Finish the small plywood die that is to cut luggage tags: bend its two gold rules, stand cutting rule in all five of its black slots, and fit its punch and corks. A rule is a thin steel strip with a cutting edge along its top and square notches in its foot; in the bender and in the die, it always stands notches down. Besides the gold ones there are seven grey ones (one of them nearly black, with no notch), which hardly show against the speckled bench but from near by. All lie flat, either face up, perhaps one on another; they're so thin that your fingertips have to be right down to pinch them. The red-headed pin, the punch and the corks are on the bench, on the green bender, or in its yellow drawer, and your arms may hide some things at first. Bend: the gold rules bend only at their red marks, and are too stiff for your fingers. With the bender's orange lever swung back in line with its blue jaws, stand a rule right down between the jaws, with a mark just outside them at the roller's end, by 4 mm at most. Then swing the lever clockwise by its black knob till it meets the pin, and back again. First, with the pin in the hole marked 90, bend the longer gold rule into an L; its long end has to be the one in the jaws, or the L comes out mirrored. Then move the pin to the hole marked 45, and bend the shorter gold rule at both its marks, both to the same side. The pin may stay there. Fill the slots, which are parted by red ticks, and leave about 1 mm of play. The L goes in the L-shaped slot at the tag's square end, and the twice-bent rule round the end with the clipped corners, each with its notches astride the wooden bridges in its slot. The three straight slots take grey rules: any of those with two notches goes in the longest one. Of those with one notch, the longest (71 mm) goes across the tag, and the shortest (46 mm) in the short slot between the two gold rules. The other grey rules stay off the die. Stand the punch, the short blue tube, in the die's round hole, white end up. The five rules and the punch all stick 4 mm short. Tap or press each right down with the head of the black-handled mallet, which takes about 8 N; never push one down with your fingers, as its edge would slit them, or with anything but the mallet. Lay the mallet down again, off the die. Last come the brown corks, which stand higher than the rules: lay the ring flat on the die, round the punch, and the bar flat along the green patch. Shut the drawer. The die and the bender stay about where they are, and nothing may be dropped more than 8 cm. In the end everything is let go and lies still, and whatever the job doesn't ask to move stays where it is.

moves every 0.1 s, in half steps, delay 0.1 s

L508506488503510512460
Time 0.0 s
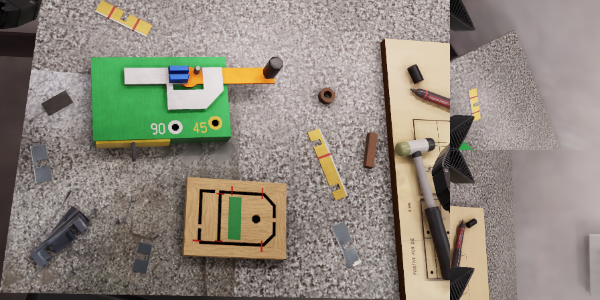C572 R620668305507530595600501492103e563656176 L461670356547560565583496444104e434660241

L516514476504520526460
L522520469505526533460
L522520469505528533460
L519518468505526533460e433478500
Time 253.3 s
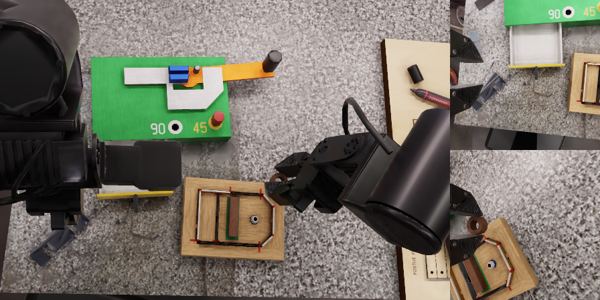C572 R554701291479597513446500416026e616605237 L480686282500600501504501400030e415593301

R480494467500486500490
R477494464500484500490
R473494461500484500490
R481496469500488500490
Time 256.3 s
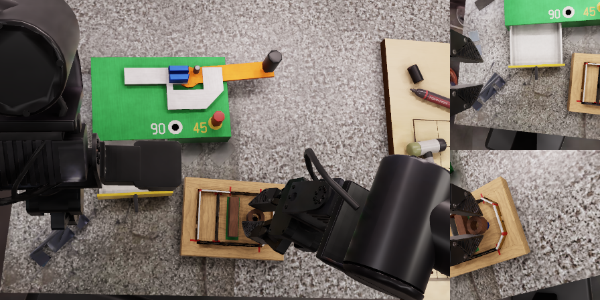C572 R547705279477597509461500408026e617605237 L480686282500600501504501400030e415593301

R500504500
R500504500
R500506500
R500504500
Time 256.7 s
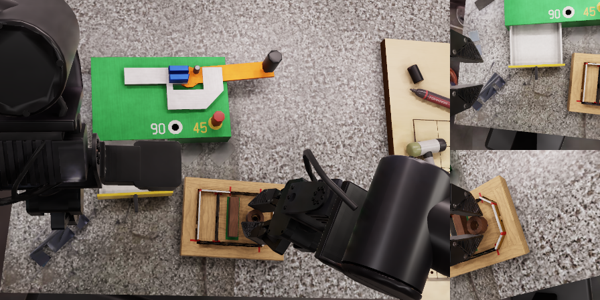C572 R547706279477597509461500408026e616605237 L480686282500600501504501400030e415593301

hold
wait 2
R498502501 L508506499498484501494
R498504501 L515510500498466501494
R498504501 L516514502500460500495
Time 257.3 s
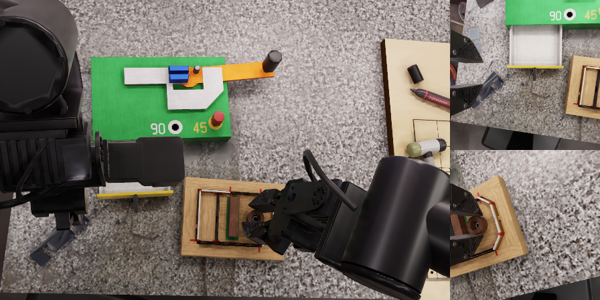C572 R547707279477597509461499408026e616605237 L481686282501600500513500401028e415593301

L515512500500462500500
R498500501501498502514 L514514498498462501500
R498500501501498502510 L515514500499460503500
R502500499500500500507 L514514498499460503500
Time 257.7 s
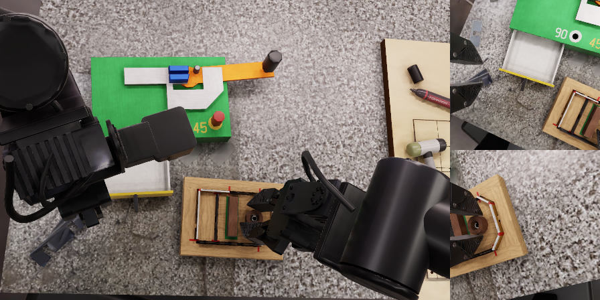C572 R546707279476597509462499407030e616606237 L486688283501600501540500408025e414595300

R504498498 L516514496498462501500
R504468500 L515514494498462501500
R503438501 L515514494498462501500
R504452509 L508510492498478501500
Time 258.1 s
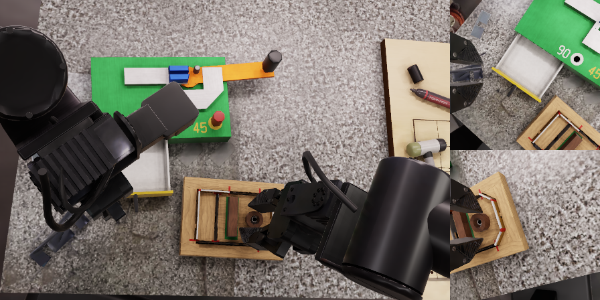C572 R546704278476597508462498407034e617604237 L489691283500600501565501424025e413598299

R505452511 L510508494500478500500
R505438502 L516510498500466500500
R505450511 L510508494497480499500
R505450511 L510508492497480499500
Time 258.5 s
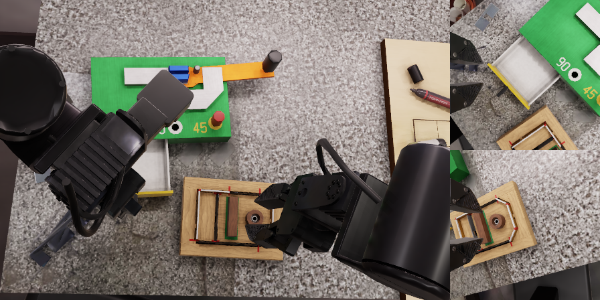C572 R546694278476597508462498407034e618600237 L492693283500600501578501438025e413601299

R504440500 L516508498500468500500
R505452511 L510508494498478501500e510500504
R505480511e502472504 L511508491498478501500e514498507
R505496502e502476504 L515508500500468500500
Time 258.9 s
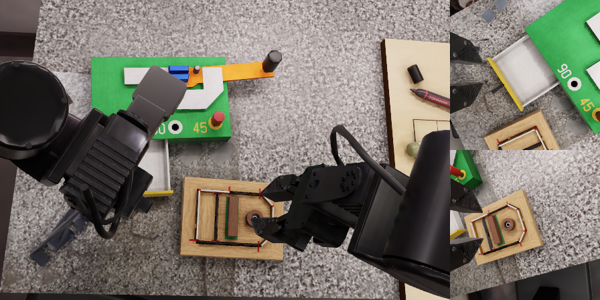C572 R546685279476597509462499407034e619596237 L494694283500600500588500453025e414604299

R508498503 L519512494500464500500
R505500502 L518514491498462501500
L521512489497462499500
L520512492498462501500e526518506
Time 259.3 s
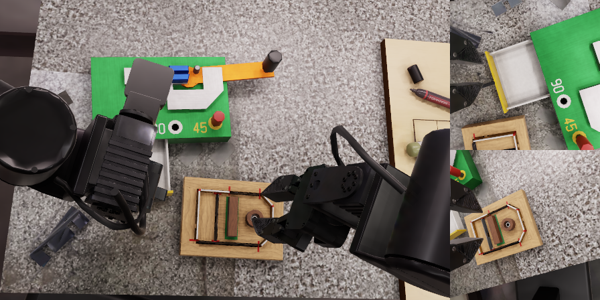C572 R546685279476597509462499407034e619593238 L498696284500600501598501480025e417607299

L520514490498464501500e532514509
Re499484503 L520514492500468500500
Re500482504 L512516493500482500500
R505498502 L505518491497494499500
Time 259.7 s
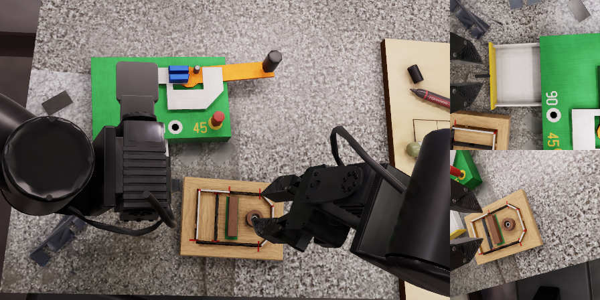C572 R546685279476597509462499408034e619592238 L501699283499600501600501505025e422610300

L501518497e512490508
L499516498e515486511
L502510504
L502512504501498502500
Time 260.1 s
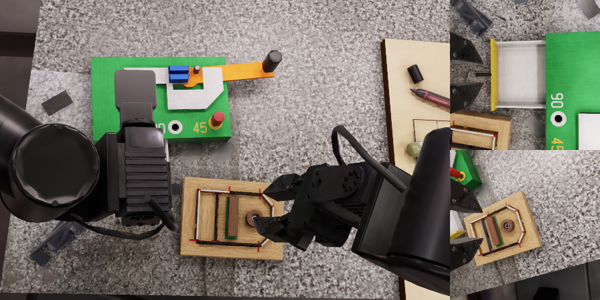C572 R547685279476597509462500408034e619591238 L502702282500600500600500507025e424610300

L500512500
L501508497
Le507492506
Le506492504
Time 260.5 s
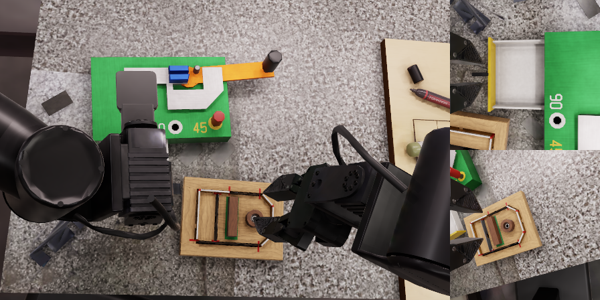C572 R547685279476597509462499408034e619591238 L502704282499600500600501508025e425611301

hold
hold
hold
L500512500
L500526500
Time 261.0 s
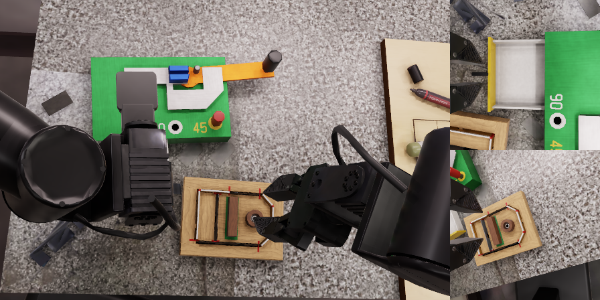C572 R547685279476597509462499408034e619591238 L502704283499600500600501508025e426610301

L499534498
L498534496
L498520496500500500475
L498508496500500500475
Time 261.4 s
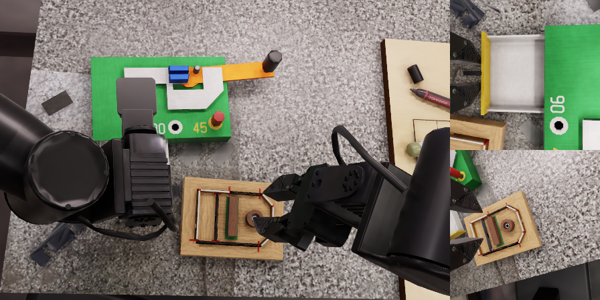C572 R547685279476597509462499408034e619591238 L502710283499600500600501508021e427612301

L499502498500500500484
L499502498500500500495
L499502498500500500495
L499502498500500500495
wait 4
L495502526
L494502554
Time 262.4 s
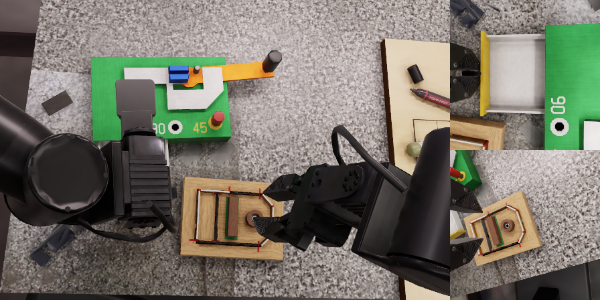C572 R547685279476597509462499408034e619591238 L502710283500600500600500507006e427612301

L493502572
L494502563
L495502552
L497502529
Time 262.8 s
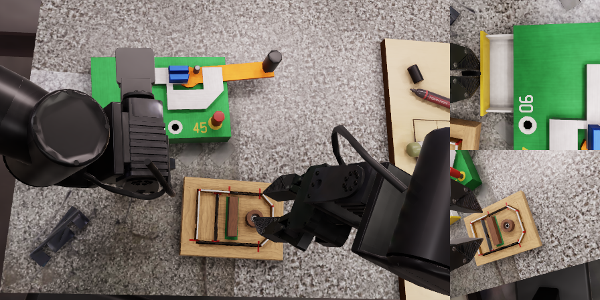C572 R547685279476597509462499408034e619591238 L501710294499600500600501507006e425609301

L497502525
L497502523
L497502525
L498502520
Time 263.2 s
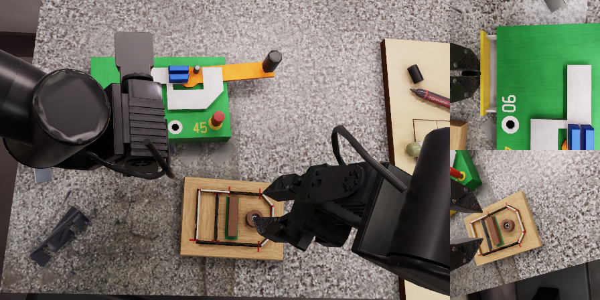C572 R547685279476597509462499408034e619591238 L501710299499600500600501507006e424608301

L499502518
L498502516
L498502516
L498502516
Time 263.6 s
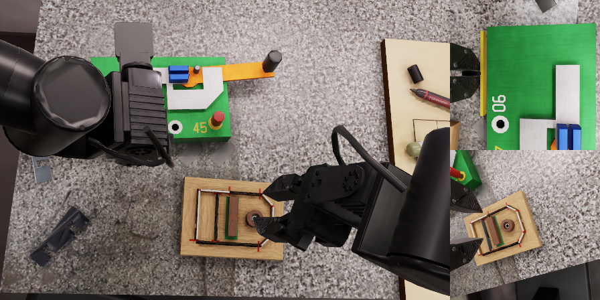C572 R547685279476597509462499408034e619591238 L500710302499600500600501507006e424607302

L498502512
L499502507
L500502504
L500502504
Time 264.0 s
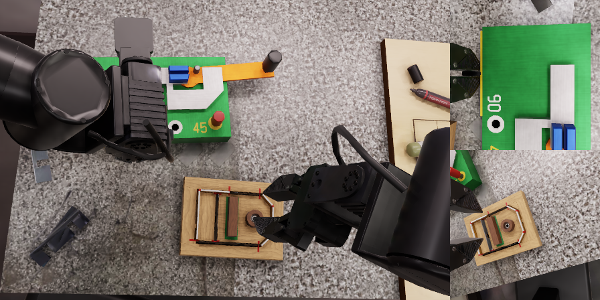C572 R547685279476597509462499408034e619591238 L500710303499600500600501507006e424607302

L500502504
L500502504
L500502504
L500502504
L500502504
L500502504
L500502504
L500502504
L500502504
L500502504
L500502504500500500517
L500502504500500500517
L499500503500498500514
L501498502500500500506
hold
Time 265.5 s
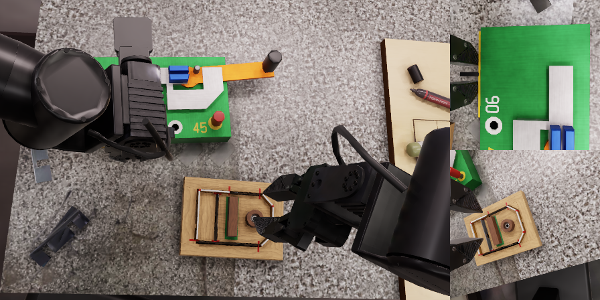C572 R547685279476597509462499408034e619591238 L500711303499600500600501508021e424607302

hold
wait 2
L501472502
L501446502
L504430505
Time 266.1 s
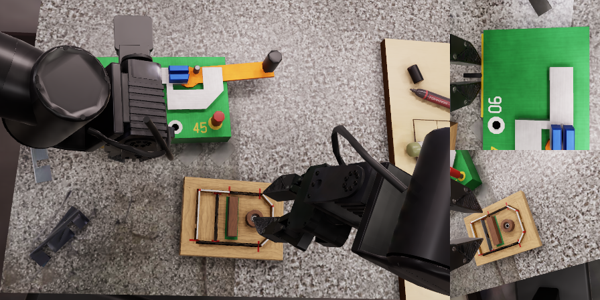C572 R547685279476597509462499408034e619591238 L500707303498600500600502507022e423605302

L502430506
L502432506
L502432506e479482496
L502458506e485492495
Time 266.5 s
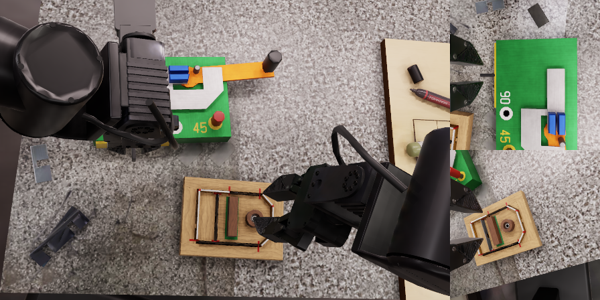C572 R547685279476597509462499408034e619591238 L500694303498600500600502507022e420600302

L503486501
hold
hold
hold
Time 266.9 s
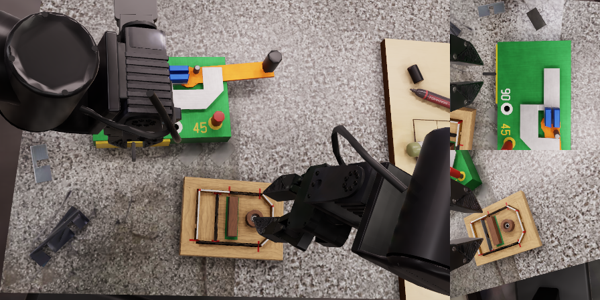C572 R547685279476597509462499408034e619591238 L500690304499600500600501507022e419599302

hold
hold
hold
hold
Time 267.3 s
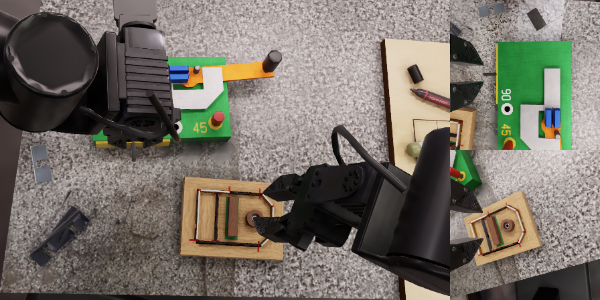C572 R547685279476597509462499408034e619591238 L500690304499600500600501507022e419599302

hold
hold
hold
hold
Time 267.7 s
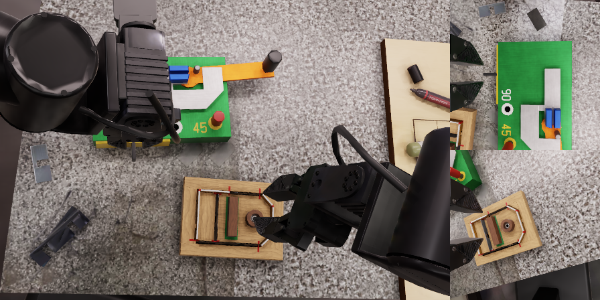C572 R547685279476597509462499408034e619591238 L500690303499600500600501507022e419599302

hold
hold
hold
hold
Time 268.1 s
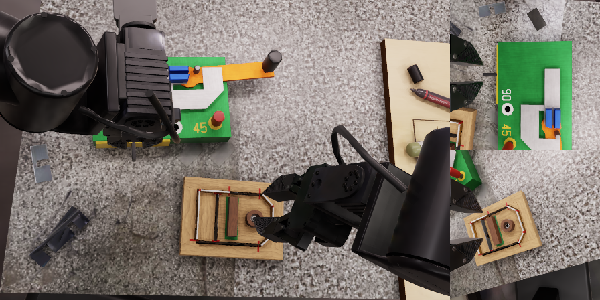C572 R547685279476597509462499408034e619591238 L500690303499600500600501507022e419599302

done
